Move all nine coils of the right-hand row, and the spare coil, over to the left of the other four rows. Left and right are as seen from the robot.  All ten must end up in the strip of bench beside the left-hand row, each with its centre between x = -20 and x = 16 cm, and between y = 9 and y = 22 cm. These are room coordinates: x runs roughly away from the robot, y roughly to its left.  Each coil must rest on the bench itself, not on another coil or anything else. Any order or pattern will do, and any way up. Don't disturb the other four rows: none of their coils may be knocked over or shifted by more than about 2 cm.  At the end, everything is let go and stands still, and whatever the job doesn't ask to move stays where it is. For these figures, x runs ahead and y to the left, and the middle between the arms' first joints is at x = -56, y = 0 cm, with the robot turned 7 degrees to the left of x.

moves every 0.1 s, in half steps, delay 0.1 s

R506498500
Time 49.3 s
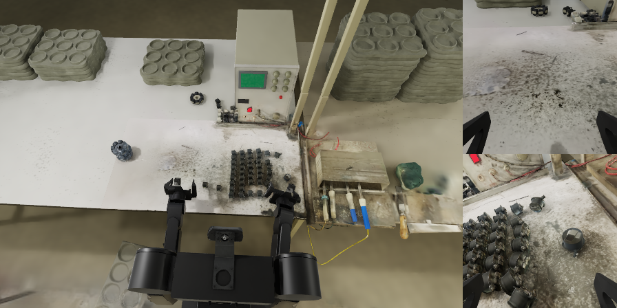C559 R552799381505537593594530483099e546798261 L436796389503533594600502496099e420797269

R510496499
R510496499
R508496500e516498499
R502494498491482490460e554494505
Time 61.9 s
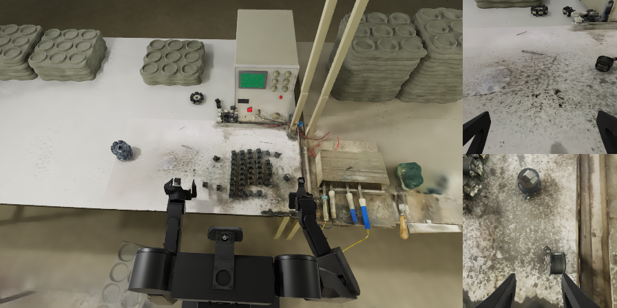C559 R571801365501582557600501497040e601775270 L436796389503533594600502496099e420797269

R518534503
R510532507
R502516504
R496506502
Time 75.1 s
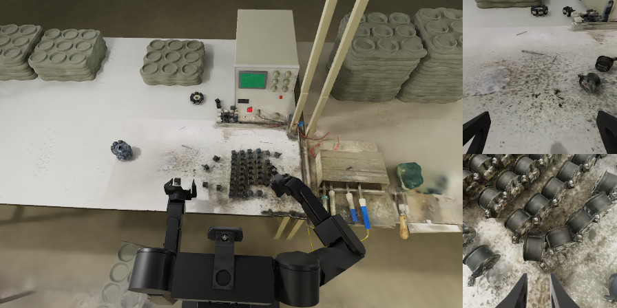C559 R541808386461581543574500567019e605761301 L436796389503533594600502496099e420797269

R507528512
R509520510
R506512508
R506506506
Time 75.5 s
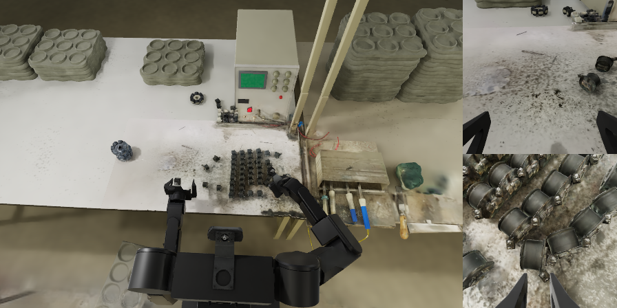C559 R542811387461582543575500566019e604762302 L436796389503533594600502496099e420797269

R506504506
R506504506
R506504506500502498480
R506504506500502498480
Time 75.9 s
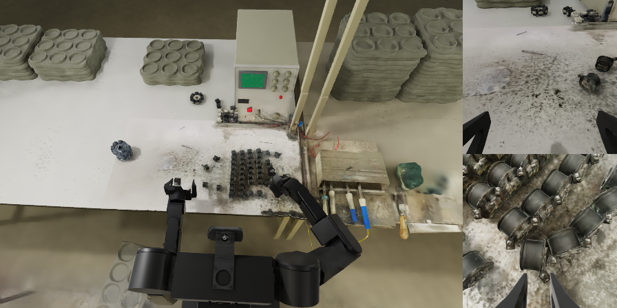C559 R542812387462582543575500566008e604762302 L436796389503533594600502496099e420797269

R504502506498500500492
R504502504498500500494
R504502502500502500494
R500502498500500500494
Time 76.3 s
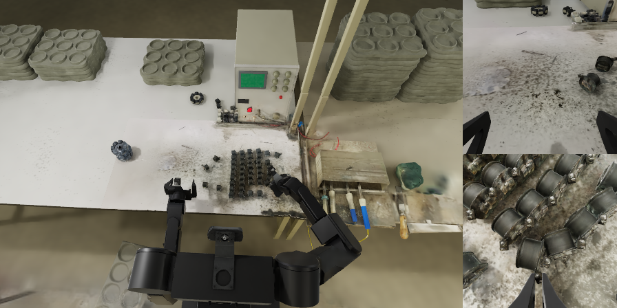C559 R542812388462582543575500566006e604762303 L436796389503533594600502496099e420797269

R506490498
R512476501
R520448497
R522420497
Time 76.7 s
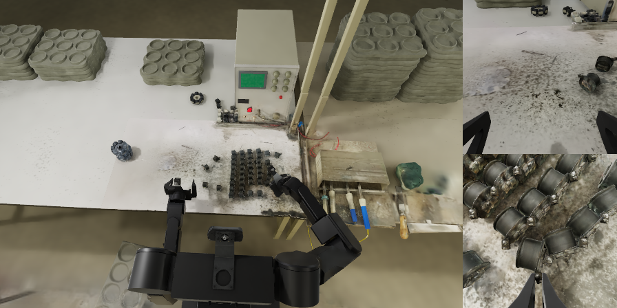C559 R542811387461583541575502566006e604762303 L436796389503533594600502496099e420797269

R524414501508500500494
R522426505508502500494
R514458501
R510476501
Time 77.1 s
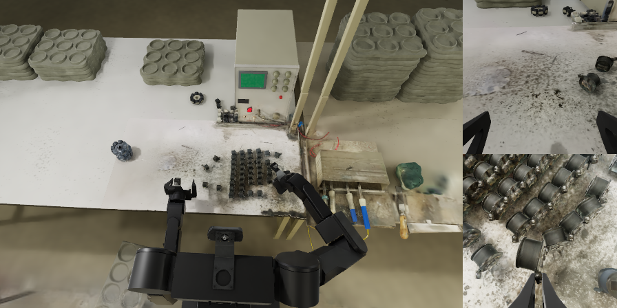C559 R544800386461583541575502567006e607758302 L436796389503533594600502496099e420797269

R512482503
R512482503
R512482503
R512486503
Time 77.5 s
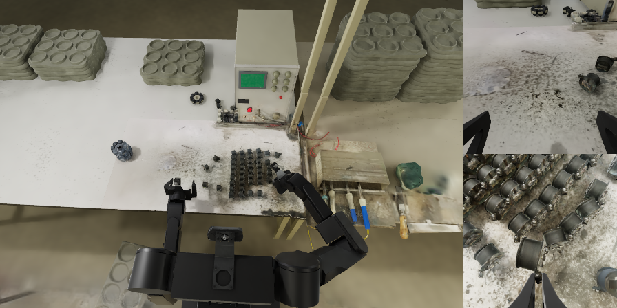C559 R544800386461583541575502567006e607758302 L436796389503533594600502496099e420797269

R506492502
R502496500
hold
hold
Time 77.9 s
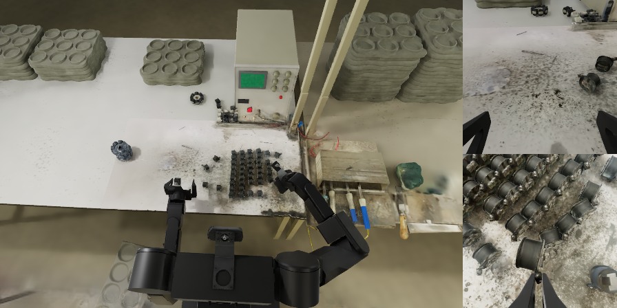C559 R545798386462582542575501566006e607758302 L436796389503533594600502496099e420797269

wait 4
R481498511500504500494
R463496522500508500494
R416490544502512502494
R375490559502514504494
R347492566500514506494
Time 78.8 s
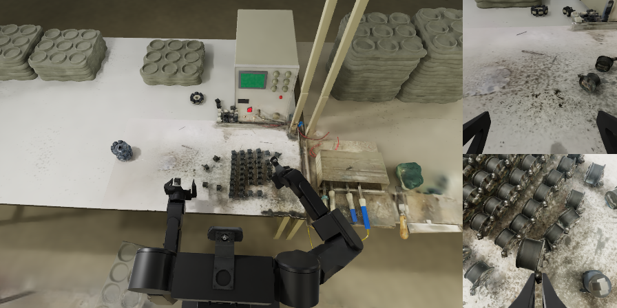C559 R537795395469582548583499556006e599761309 L436796389503533594600502496099e420797269

R355500568498518504494
R363506569498520502494
R363510569496520500494
R363514567494520500494
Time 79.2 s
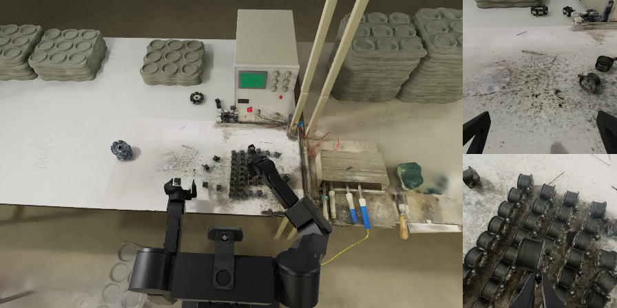C559 R513793409476581554591500541006e575767326 L436796389503533594600502496099e420797269

R365514567496520500494e345496568
R379526560496520498494e355488556
R389538554492520500494
R430558544494512496494
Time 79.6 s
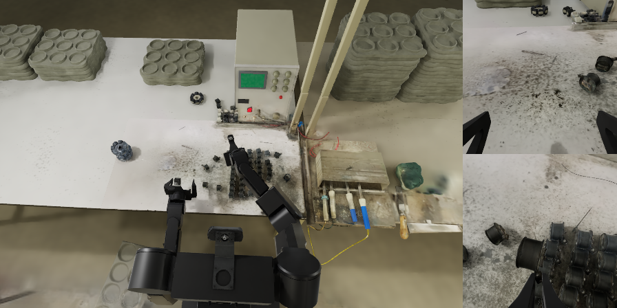C559 R492793421482580557596501529006e553766337 L436796389503533594600502496099e420797269

R456576530494502494494
R483586513492500494494
R494584506490502497494
R486556501
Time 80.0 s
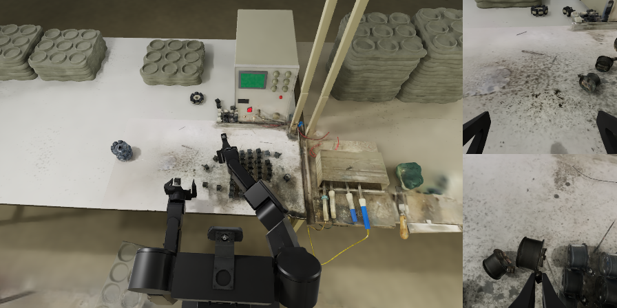C559 R487806429485581557597500525006e541763341 L436796389503533594600502496099e420797269

R478536497
R484522501
R494520502
R494514500
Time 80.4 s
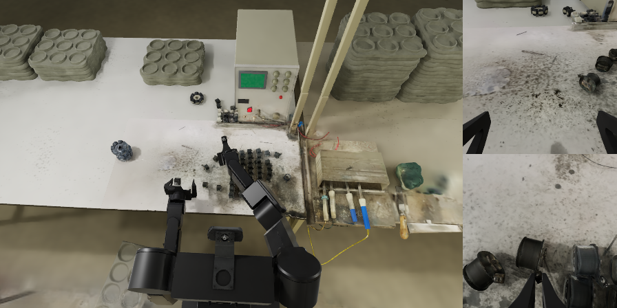C559 R487811430485582556597500525006e539762341 L436796389503533594600502496099e420797269

R492510496e496490506
R488506495e496490506
R494504496502498494494
R496506496
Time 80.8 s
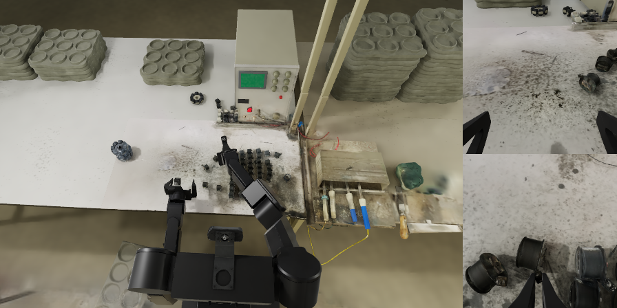C559 R486811430485582555597501525006e539761342 L436796389503533594600502496099e420797269

R494508496
R494506496
R498508496
R498504498
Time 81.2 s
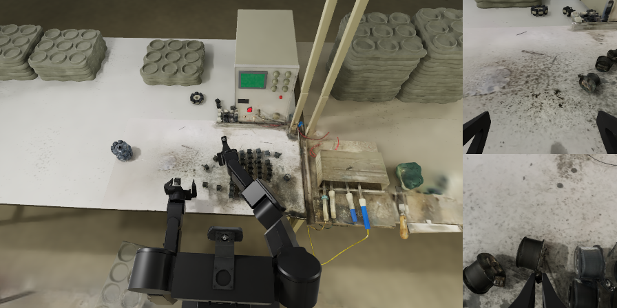C559 R486811430485582556597500525006e539761342 L436796389503533594600502496099e420797269

R498504498
R498504498
R498504498
R498504498
R498504498
